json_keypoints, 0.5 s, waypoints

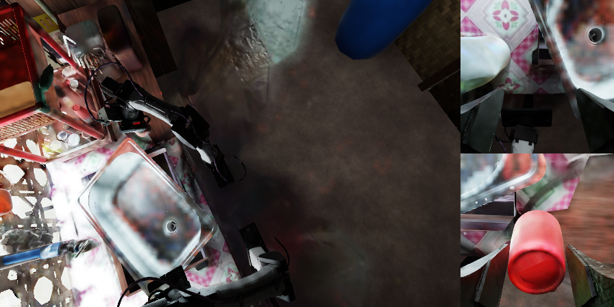R 244 -484 174, 49 1 -87, 1 -100 -1, 67. L 278 156 305, 49 1 -87, 0 -100 -1, 87. Camera 35 6 1054, -11 -22 -97, -90 43 0
{"right": {"points": [185.2, -485.5, 278.5, 243.7, -440.1, 174.4, 244.7, -527.5, 173.6]}, "left": {"points": [218.7, 155.3, 409.3, 277.6, 102.8, 304.3, 277.7, 209.8, 305.3]}}

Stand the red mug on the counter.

{"right": {"points": [151.7, -543.4, 244.3, 213.6, -517.3, 142.3, 214.6, -563.1, 141.5]}, "left": {"points": [218.7, 155.4, 409.3, 277.6, 102.8, 304.3, 277.6, 209.8, 305.3]}}
